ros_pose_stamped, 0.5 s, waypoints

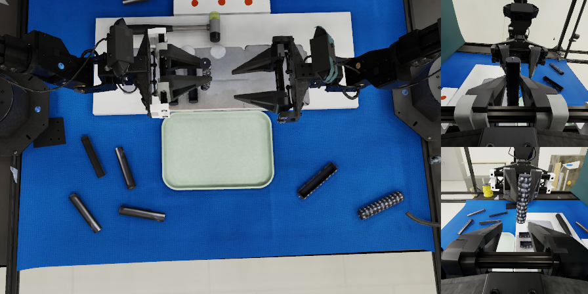R -9 -38 171, -3 100 -3, 100 3 -1, 41. L 4 32 199, 3 -100 -7, -100 -3 7, 18. Camera -268 10 925, 19 -1 -98, -4 -100 0
right_pose: {position: {x: -0.0090, y: -0.0375, z: 0.1711}, orientation: {x: -0.505, y: -0.512, z: -0.482, w: 0.500}}
right_gripper: {position: 0.0413}
left_pose: {position: {x: 0.0044, y: 0.0322, z: 0.1985}, orientation: {x: 0.541, y: -0.492, z: 0.472, w: 0.493}}
left_gripper: {position: 0.0183}

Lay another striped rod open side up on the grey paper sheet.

right_pose: {position: {x: -0.1337, y: -0.0875, z: 0.1091}, orientation: {x: -0.574, y: -0.647, z: -0.244, w: 0.438}}
right_gripper: {position: 0.0415}
left_pose: {position: {x: 0.0231, y: 0.0034, z: 0.1314}, orientation: {x: 0.739, y: -0.440, z: 0.284, w: 0.424}}
left_gripper: {position: 0.0042}
